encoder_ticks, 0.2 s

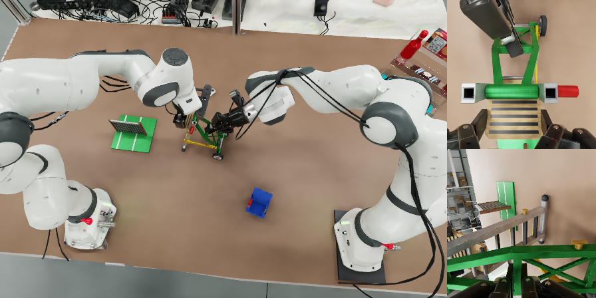R joints 25 33 28 -115 92 143 -42, 328 88 132, -27 85 -46, -5 -49 -87, 11. L joints -66 -3 19 -135 4 130 49, 339 178 197, 0 4 -100, -99 15 1, 69. Camera -186 -4 1162, 39 2 -92, 8 -100 1
2338,2429,2366,745,3093,3672,1574,11,1295,2008,2267,508,2093,3532,2603,69

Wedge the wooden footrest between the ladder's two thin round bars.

2339,2433,2366,749,3092,3675,1579,0,1303,1965,2299,432,1997,3633,2716,29
